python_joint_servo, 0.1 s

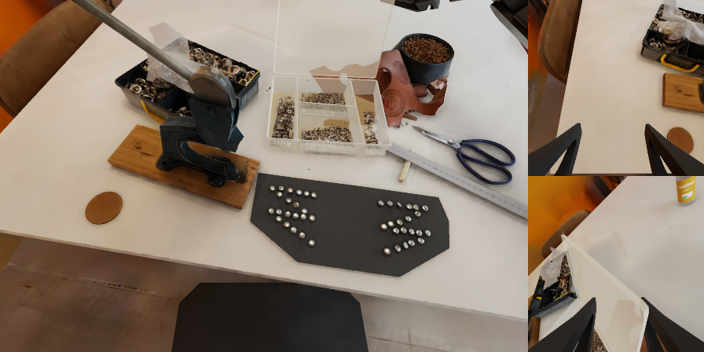R joints -66 39 56 -59 -100 22 49, 751 -210 168, 49 77 -41, 59 -64 -49, 44. L joints -31 -57 54 123 77 -3 -72, 410 450 179, 73 -13 -67, -17 -99 1, 64. Torso joints 140. Base. Camera 218 23 383, 50 0 -87, 0 -100 0
right.servo_j([-1.158, 0.680, 0.971, -1.027, -1.738, 0.392, 0.857])
right.gripper.move(0.044)
left.servo_j([-0.542, -1.001, 0.944, 2.150, 1.337, -0.047, -1.252])
left.gripper.move(0.064)
torso.move(0.140)
base.move(0.000, 0.000, 0.000)

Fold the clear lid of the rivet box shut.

right.servo_j([-1.153, 0.726, 0.969, -1.093, -1.682, 0.492, 0.843])
right.gripper.move(0.038)
